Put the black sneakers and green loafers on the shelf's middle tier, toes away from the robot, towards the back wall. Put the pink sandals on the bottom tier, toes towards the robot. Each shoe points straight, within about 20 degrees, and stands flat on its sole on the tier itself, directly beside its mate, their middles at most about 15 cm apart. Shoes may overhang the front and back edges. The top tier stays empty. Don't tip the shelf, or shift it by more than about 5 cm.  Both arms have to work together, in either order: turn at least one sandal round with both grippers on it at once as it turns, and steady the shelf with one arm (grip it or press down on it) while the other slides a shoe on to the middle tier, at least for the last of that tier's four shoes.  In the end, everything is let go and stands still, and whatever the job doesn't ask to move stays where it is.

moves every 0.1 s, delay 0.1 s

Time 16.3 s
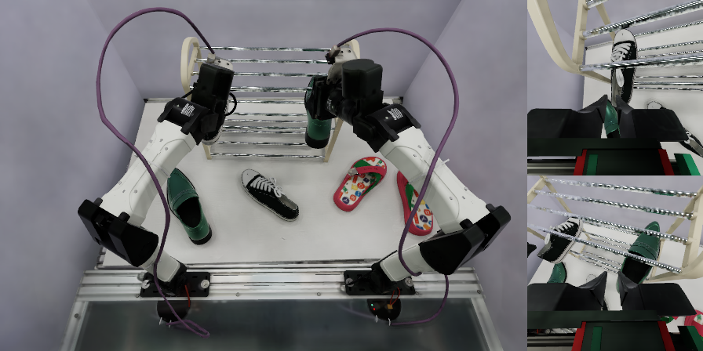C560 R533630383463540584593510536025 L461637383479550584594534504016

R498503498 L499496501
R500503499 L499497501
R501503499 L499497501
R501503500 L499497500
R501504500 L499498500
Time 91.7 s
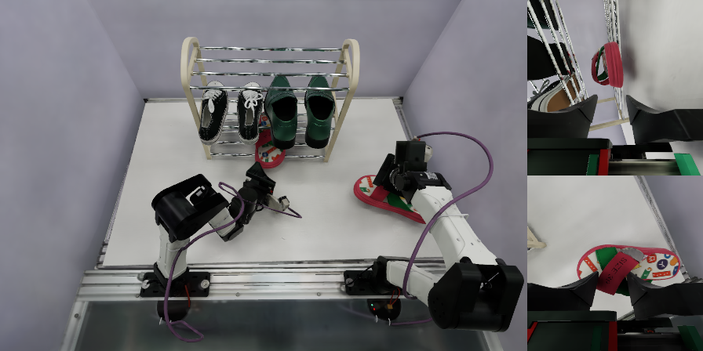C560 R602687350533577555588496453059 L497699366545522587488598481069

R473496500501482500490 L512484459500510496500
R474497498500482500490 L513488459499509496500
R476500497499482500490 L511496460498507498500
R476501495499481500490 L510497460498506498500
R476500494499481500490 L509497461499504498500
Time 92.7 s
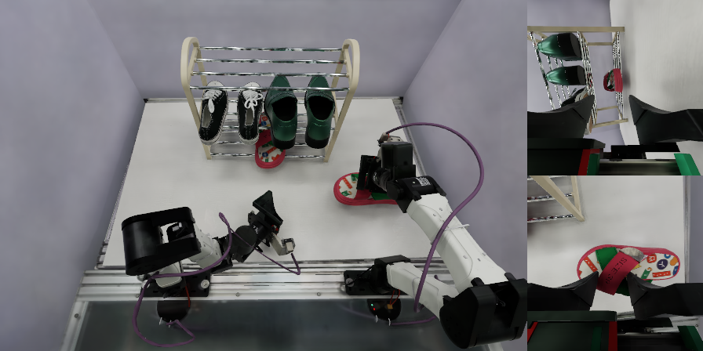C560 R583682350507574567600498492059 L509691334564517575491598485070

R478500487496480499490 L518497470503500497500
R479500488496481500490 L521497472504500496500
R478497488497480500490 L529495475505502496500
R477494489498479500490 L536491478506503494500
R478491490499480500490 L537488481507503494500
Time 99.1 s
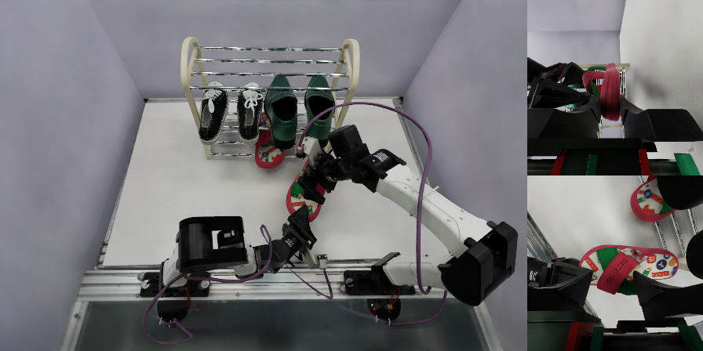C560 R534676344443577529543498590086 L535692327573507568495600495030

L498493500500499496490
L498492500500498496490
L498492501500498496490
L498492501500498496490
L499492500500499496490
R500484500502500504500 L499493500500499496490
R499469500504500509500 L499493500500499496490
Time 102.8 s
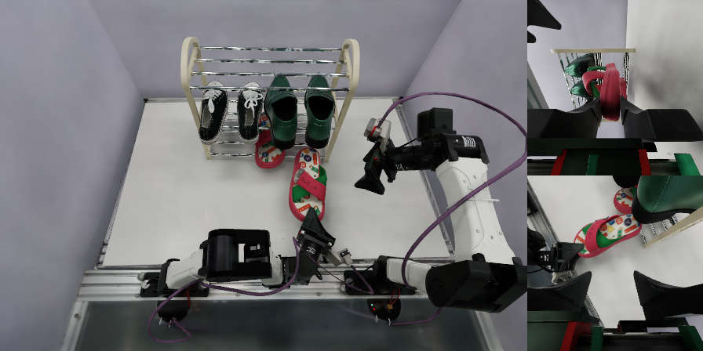C560 R566657344431564534542499591088 L540692327546501589497600500030

L501498500
L501497500
L501497500
L501497500
L501497500
L501497500
L500497500
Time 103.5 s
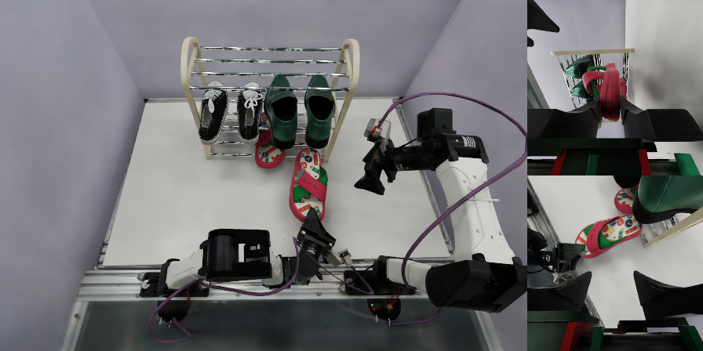C560 R566657344430564533542499591088 L541692327547502588496600500030

L500497500
L500497500
L504500510497501498490
L509503519493503497490
L510501534494503497490
L508498545495502498490
L503496540497501498490
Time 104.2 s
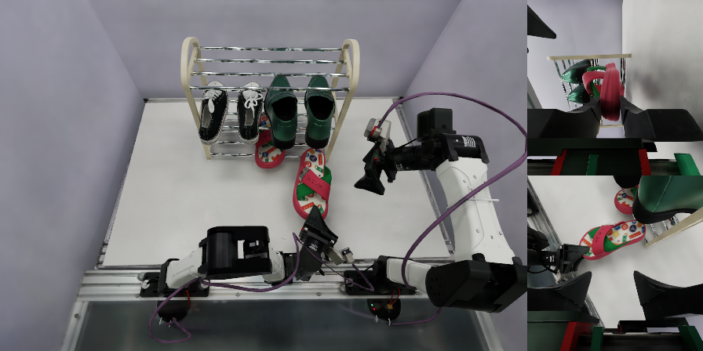C560 R566657344430564533542499591088 L544694331550505587496600497030

L502497539
L503497538
L504496532
L503497538499500498490
L500501542
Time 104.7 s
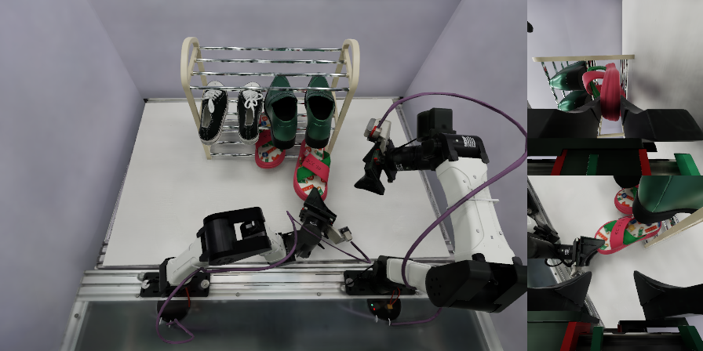C560 R566657344430564533542499591088 L544692346550506586497600495030

L501504534
L500507538498499500490
L500512540
L501514534497500502490
L498515537
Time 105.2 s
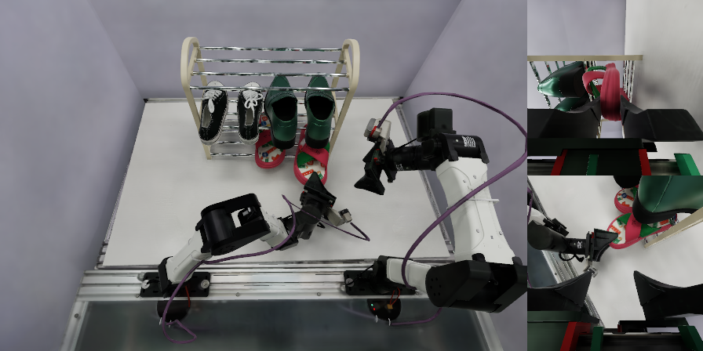C560 R566657344430564533542499591088 L545691360550506587498600494030

L497515538
L500516540
L499518542
L498515543500499498490
L498513542500498497490
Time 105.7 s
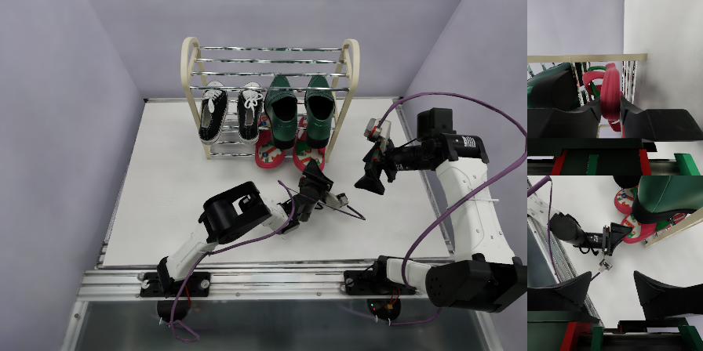C560 R566657344430564533542499591088 L545694374549507587497600493030

L496512530501497496490
L494513519502496496490
L494519508501497498490
L495524505500498499490
L495516505500498498490
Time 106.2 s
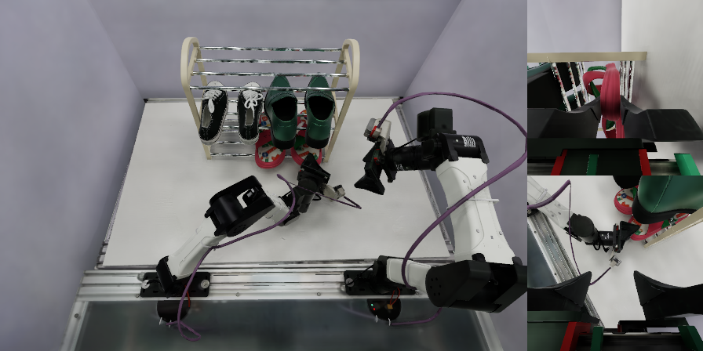C560 R566657344430564533542499591088 L545700381547509588496600492030

L495506505501498496490
L496500506502498495524
L496501506502498495524
L496501505502498495523
L495505505501498497500
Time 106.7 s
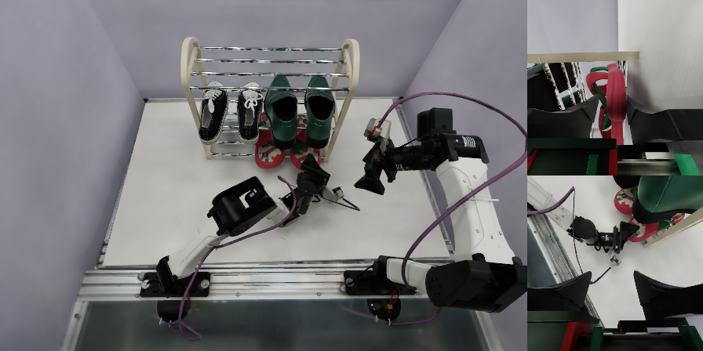C560 R566657344430564533542499591088 L545701381548507588498600493053

L490507494499498499500
L484507484497498500500
L477503472492498502500
L472494463489497503500
L478483464489497501500
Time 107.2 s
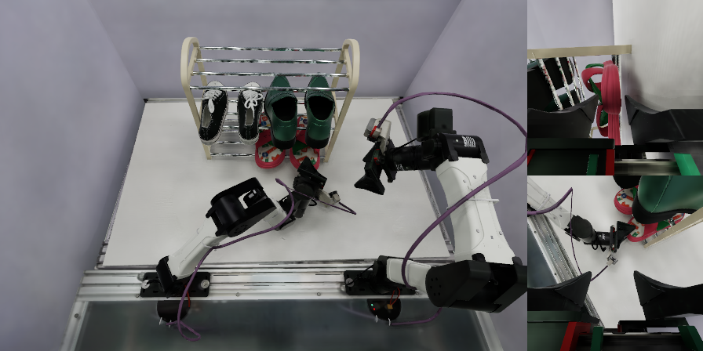C560 R566657344430564533542499591088 L541704377547513587494599489053

L481478471492497500522
L480487478494496501522
L476498480494495504516
L476500480494495505500
L478495479495496504500
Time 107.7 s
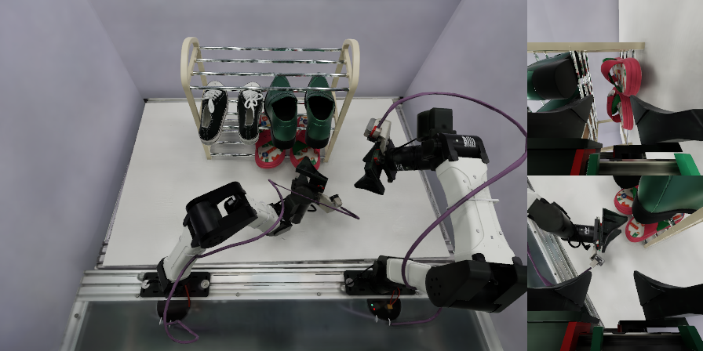C560 R566657344430564533542499591088 L538690365549516586495599484075

L479489479496496503500
L481496486497496502500
L484506492496496503500
L486517497496496504500
L486522498496496505500
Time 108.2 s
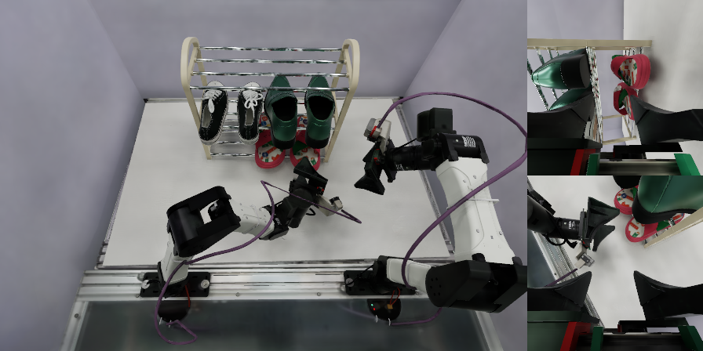C560 R566657344430564533542499591088 L536682361549515586497599485075

L486519498496496504500
L487519498496496504500
L489516498497496503500
L493509499498497502500
L497504500
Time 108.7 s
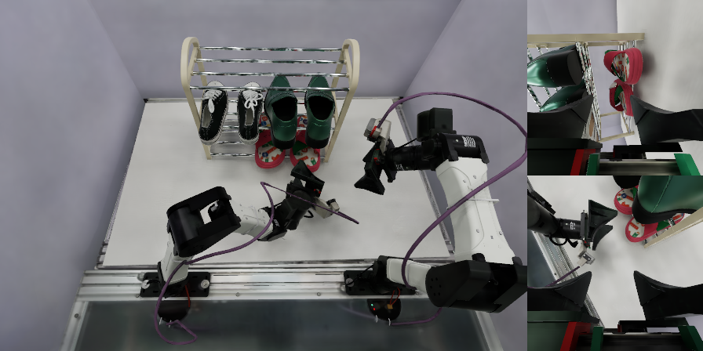C560 R566657344430564533542499591088 L533686360546519587494598482075

L499502500
hold
hold
hold
hold
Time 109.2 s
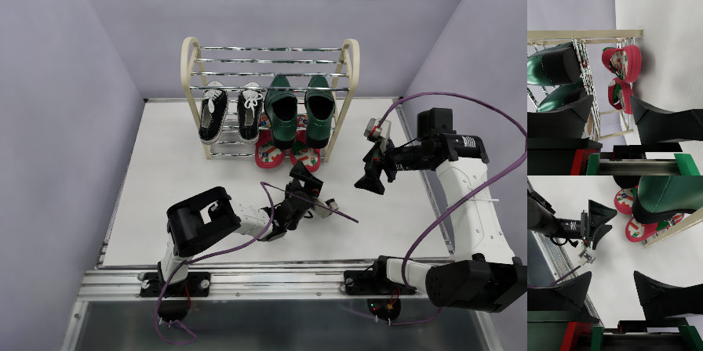C560 R566657344430564533542499591088 L532687360544520587494598481075

hold
hold
hold
hold
hold
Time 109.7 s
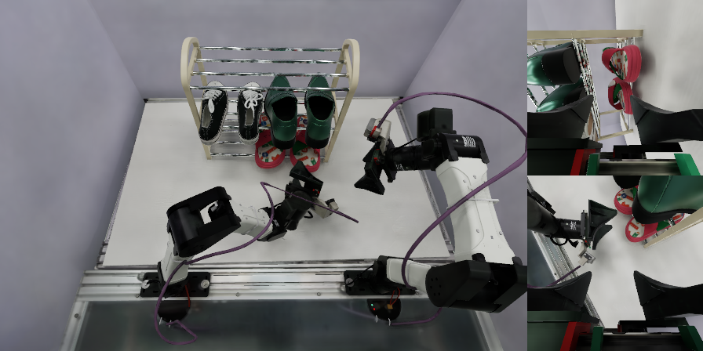C560 R566657344430564533542499591088 L532687360544520587494598481075

hold
hold
hold
hold
hold
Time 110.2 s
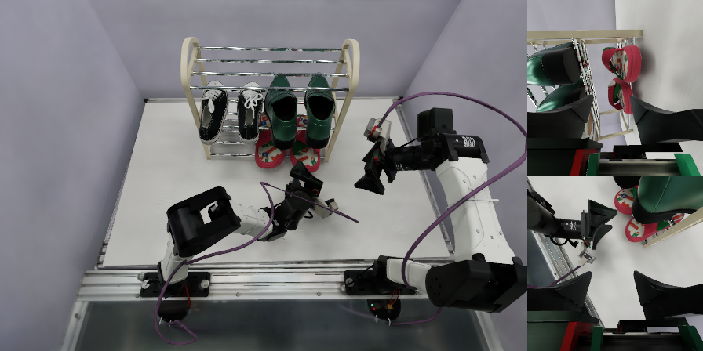C560 R566657344430564533542499591088 L532687360544520587494598481075

done
